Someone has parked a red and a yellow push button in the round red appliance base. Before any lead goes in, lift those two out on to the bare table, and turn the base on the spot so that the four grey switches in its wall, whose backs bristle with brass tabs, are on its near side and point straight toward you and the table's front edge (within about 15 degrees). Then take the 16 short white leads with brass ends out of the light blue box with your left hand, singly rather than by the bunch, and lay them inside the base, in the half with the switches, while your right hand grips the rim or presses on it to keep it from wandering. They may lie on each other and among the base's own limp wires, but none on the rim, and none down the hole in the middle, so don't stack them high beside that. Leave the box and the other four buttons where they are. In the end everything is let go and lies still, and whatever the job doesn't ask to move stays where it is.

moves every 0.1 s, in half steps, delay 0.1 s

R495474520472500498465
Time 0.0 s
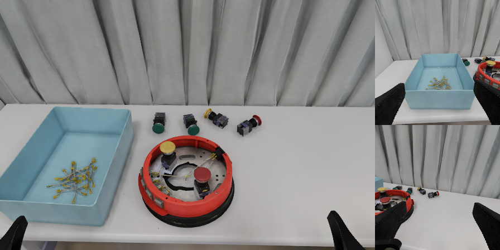C542 R563585298488504599599493512100 L424591298501513599600502498101

R489448541444498494465
R482436557438496494479
R474442564444492494500
R463468570450490495500
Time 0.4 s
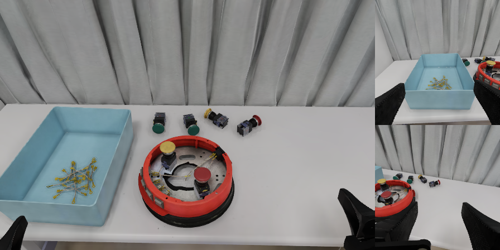C542 R562578304488531594599494515066 L424591298501513599600502498101

R457478573450486495500
R445488577452486495500
R437496578452482491500
R423502577452480491500
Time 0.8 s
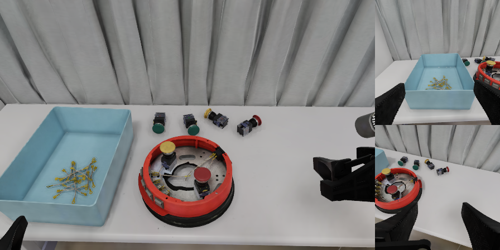C542 R553576318482560578597496525066 L424591298501513599600502498101

R417504575455480489500
R401514568455478487500
R392520559455476487500
R381534542455474483500
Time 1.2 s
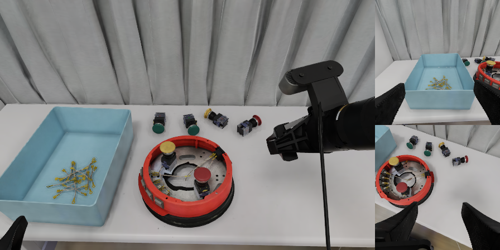C542 R539581331479579558593498537066 L424591298501513599600502498101

R374542528455472481500
R365552505457470479500
R369558488459470479500
R402556472471476482500
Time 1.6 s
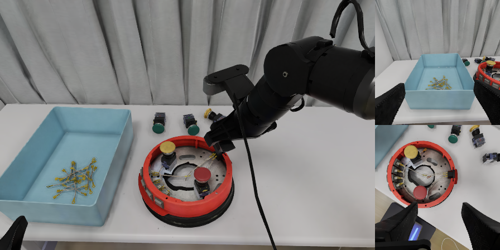C542 R517593338481593532585500552066 L424591298501513599600502498101

R434548464479484487500
R480526469492494494500
R509506479500502500500
R521484483
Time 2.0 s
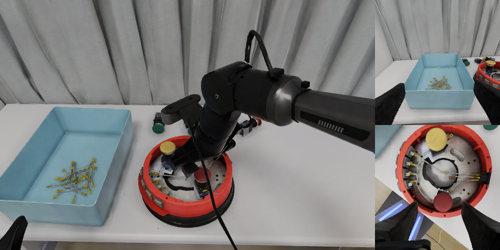C542 R504607335485597519580500560066 L424591298501513599600502498101

R519470485
R517458487
R517456487
R517456487
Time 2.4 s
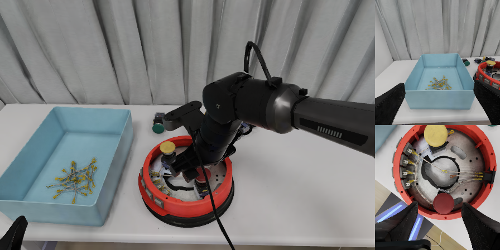C542 R505609335485597520580500560066 L424591298501513599600502498101

R519456487
R517464487
R513480491
R508492493
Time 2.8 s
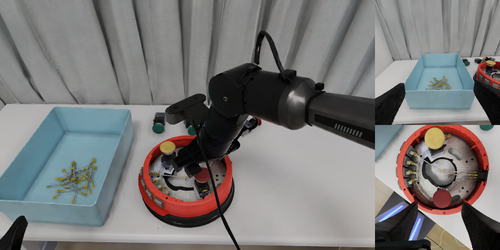C542 R506604334484596522581500559066 L424591298501513599600502498101

R504500496
hold
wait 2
R497526514
R494550526500502500500
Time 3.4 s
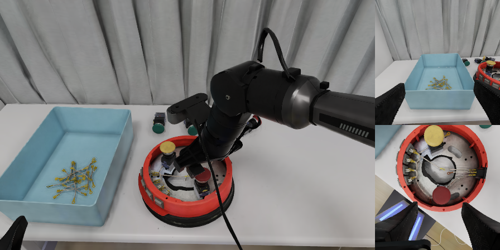C542 R507604334484596521581500559066 L424591298501513599600502498101

R490570527
R487580521
R489570511
R492560507
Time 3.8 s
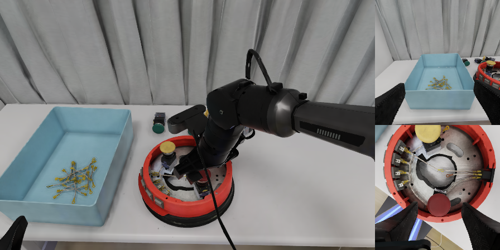C542 R507615336485597520581500558066 L424591298501513599600502498101

R492536505
R492518503
R492502503
R494496504
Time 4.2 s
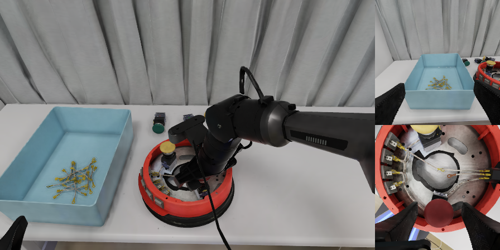C542 R506619337485597521581500558066 L424591298501513599600502498101

R494496502
R494496502
R494498502502498502460
R494498502502498502460
R494496502502498502475
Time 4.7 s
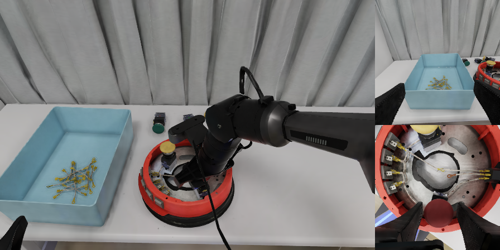C542 R506619337485597521581500558035 L424591298501513599600502498101

R494496504502498502491
R494498502502498502491
R494498502502498502491
R496440502
R496384502
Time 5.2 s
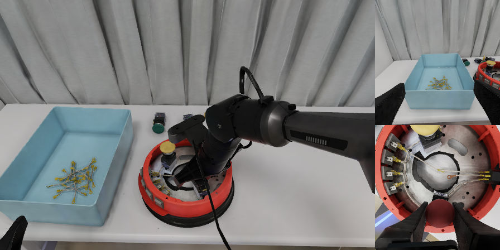C542 R506619337485597521581500559035 L424591298501513599600502498101

R498374500
R500392498
R504450494
R504490494
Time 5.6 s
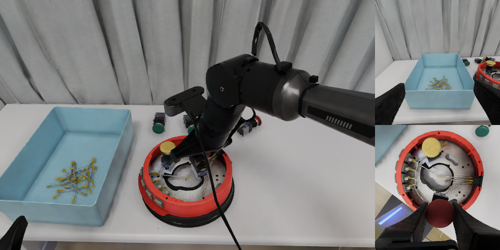C542 R505602338484596522581500559035 L424591298501513599600502498101

R504504496
R502504498
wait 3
R552502539498518498490
R599502580498534498490
R633502611498546498490
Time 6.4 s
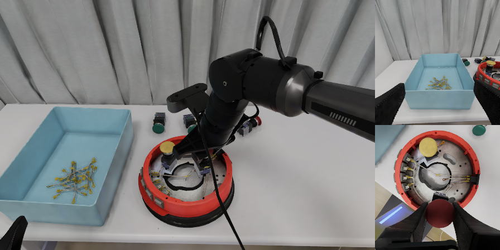C542 R509601340485596522583500556035 L424591298501513599600502498101

R643500617498548498490
R633498609498546500490
R626498602500542498490
R620498596504540500490
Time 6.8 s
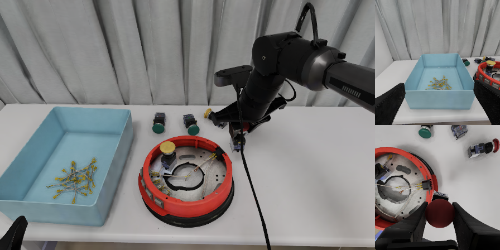C542 R533602361492597525596501530035 L424591298501513599600502498101

R618500594510540501490
R567536550504520500490
R515570509498498498490
R488590493496488498490
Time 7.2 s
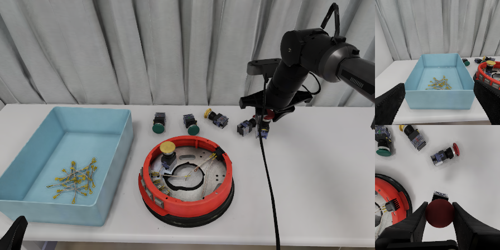C542 R547607371496596527599500515035 L424591298501513599600502498101

R482598493498490498490
R488576499
R492554503
R492532503
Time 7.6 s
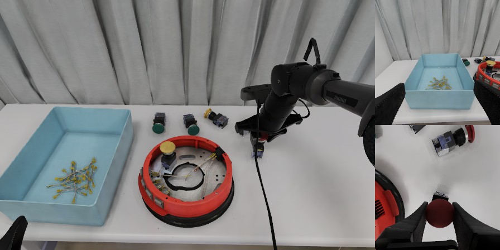C542 R546623369496597524598500519035 L424591298501513599600502498101

R494524504
R494512502
R494504502
R494498502
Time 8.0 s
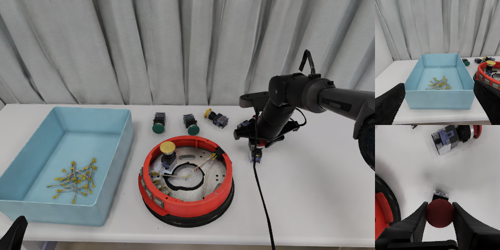C542 R546627370496597525598500519035 L424591298501513599600502498101

R494498502
R494498500502500502527
R494498500502500502527
R496498500502498500518
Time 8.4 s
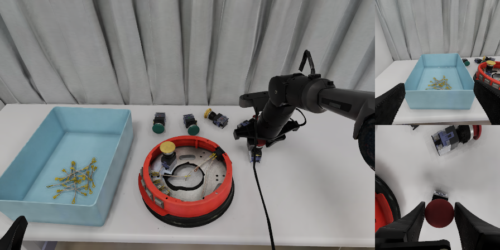C542 R545627370495597525598500519059 L424591298501513599600502498101

R496496500
R498496500
R500496500
R502496500
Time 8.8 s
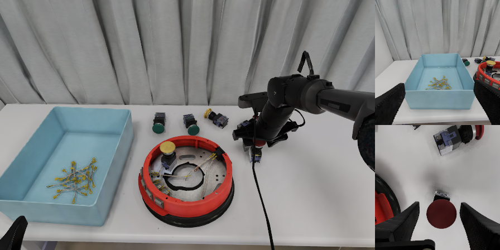C542 R545627370495597526598500520061 L424591298501513599600502498101

R502426494
R505358486
R440350472502488502500
R376376462506474506500
R333448455506464506500
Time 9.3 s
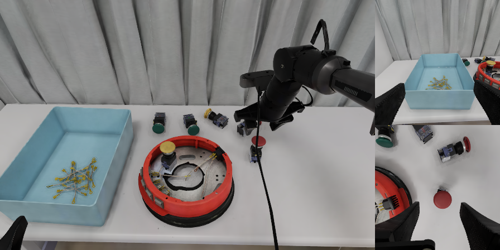C542 R541609368494596528597500523061 L424591298501513599600502498101

R322496457506462506500
R332506463510464507500
R340500470513466509500
R343494474515466509500
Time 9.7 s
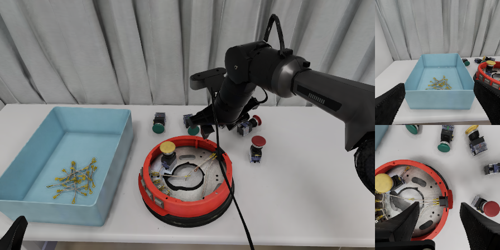C542 R509606359483594529588501547061 L424591298501513599600502498101

R343486478517466509500
R375486486514474507500
R404488490512480505500
R458492501508492503500
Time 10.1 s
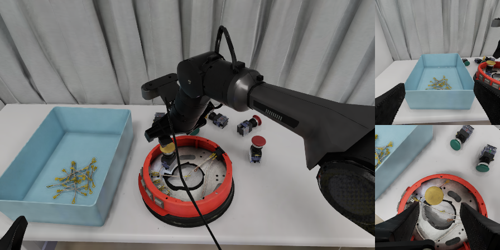C542 R488605355475592531580501560061 L424591298501513599600502498101

R495494512504500502500
R509494517
R509494517
R505494514
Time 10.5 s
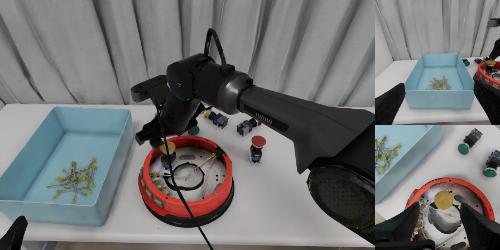C542 R486605354474591531578501562061 L424591298501513599600502498101

R503494512
R503494512
R503494510
R501496508
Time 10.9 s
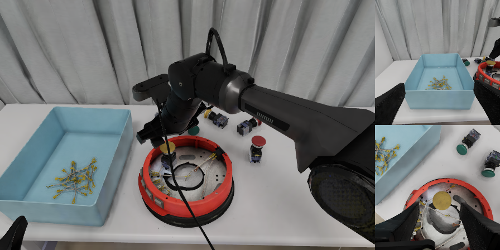C542 R486605355474591532579501562061 L424591298501513599600502498101

R500496504
hold
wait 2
R500526506
R499554510
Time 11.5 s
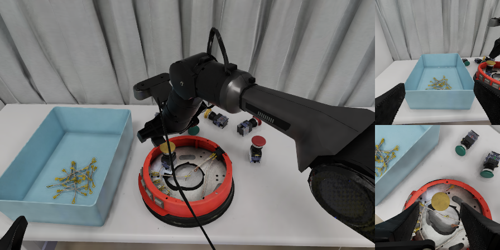C542 R486604356474591533579501562061 L424591298501513599600502498101

R495576514
R489592515
R491584509
R498570502
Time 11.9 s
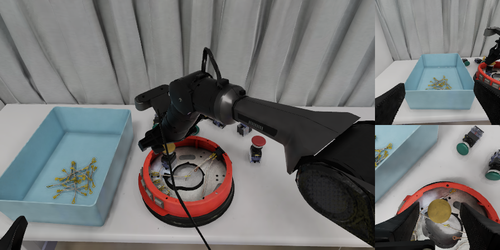C542 R485615358473590534579500562061 L424591298501513599600502498101

R500542496
R500522494
R500506494
R500500494
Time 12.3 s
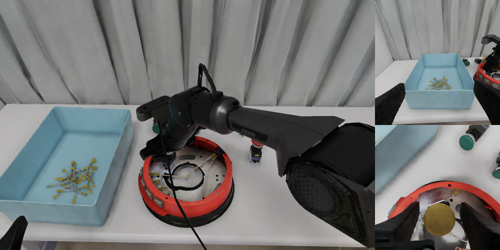C542 R485621359473590534579500561061 L424591298501513599600502498101

R502500494
R502500494
R502500494498502498464
R502500494498502498464
R500500494498500498478
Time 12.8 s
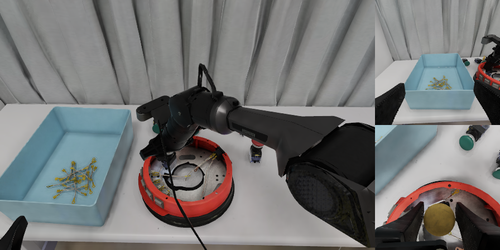C542 R485621359474590534579500561033 L424591298501513599600502498101

R500500494498500500493
R500500494498500500493
R500500494498500498492
R500444494
R500386496
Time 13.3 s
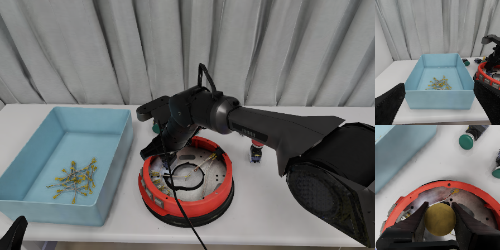C542 R485620358475591532579500561033 L424591298501513599600502498101

R498374500
R496386502
R498442500
R500488500
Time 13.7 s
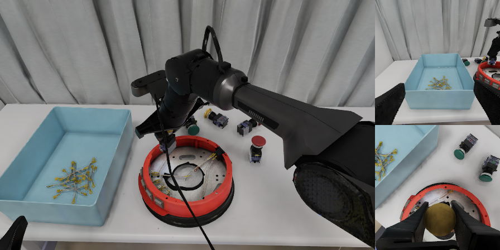C542 R485604358475591533579500561033 L424591298501513599600502498101

R498504502
R498504502
R496502504
R496500504
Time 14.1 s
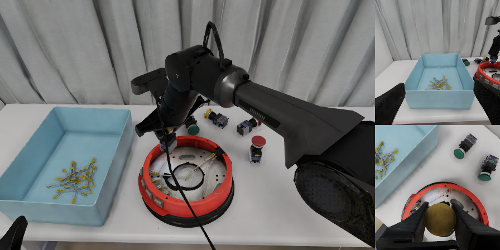C542 R485603358475591532579500561033 L424591298501513599600502498101

R496498506
R496498506
R496498506
R496498504
hold
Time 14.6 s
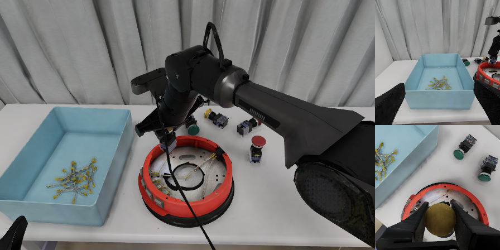C542 R485603358475591533579500561033 L424591298501513599600502498101

hold
hold
hold
R567502490500514500490
R631502482498528500490
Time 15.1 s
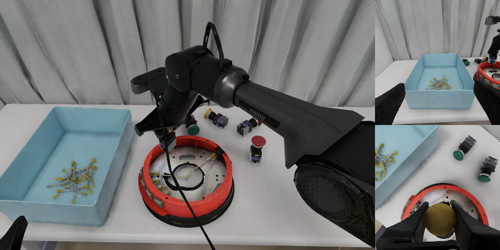C542 R486603357475591533580500561033 L424591298501513599600502498101

R676498479498538500490
R689492488500544500490
R679492487502542500490
R667500485502538500490
